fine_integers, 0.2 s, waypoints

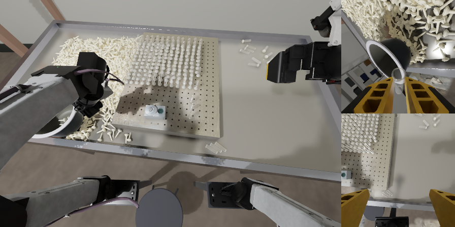R 275 -279 367, 50 -1 -86, -1 -100 0, 94. L 282 333 186, 17 64 -75, -54 -58 -61, 14. Camera 54 2 608, 43 2 -90, 2 -100 -1
27536,-27880,36654,30303,-227,8192,9392,28241,33347,18629,-22973,7582,571,1376

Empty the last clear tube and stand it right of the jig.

27535,-27879,36656,30304,-258,8215,9400,28222,29344,17081,-23468,7086,-1146,888
